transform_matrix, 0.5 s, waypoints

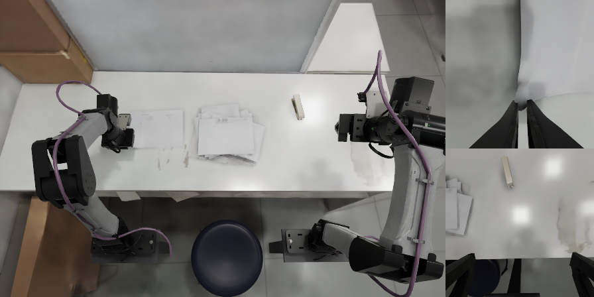R 276 -356 310, 44 0 -90, -2 -100 -2, 90. L 334 349 33, 6 1 -100, 1 -100 -1, 8. Camera -28 8 952, 36 -2 -93, -1 -100 1
right matrix: 0.896 -0.022 0.443 0.276 -0.026 -1.000 0.005 -0.356 0.443 -0.016 -0.896 0.310; gripper: 0.090
left matrix: 0.998 0.014 0.061 0.334 0.014 -1.000 0.008 0.349 0.061 -0.007 -0.998 0.033; gripper: 0.008

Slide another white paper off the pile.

left matrix: 0.998 0.005 0.055 0.332 0.005 -1.000 0.000 0.325 0.055 0.000 -0.998 0.073; gripper: 0.026
